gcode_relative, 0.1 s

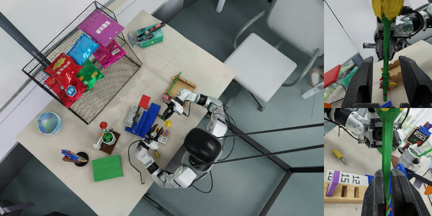R 255 -50 168, 6 97 -21, 85 6 52, 9. L 243 8 177, 0 -97 25, -85 -13 -51, 29. Camera 93 189 1331, 17 -23 -96, -80 -60 0

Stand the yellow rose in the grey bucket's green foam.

T1 G91 G1 X0.0 Y0.0 Z0.0 A0.0 B0.0 C0.0 S0.0
T2 G91 G1 X-1.7 Y-8.6 Z3.9 A0.4 B0.3 C0.3 S29.5
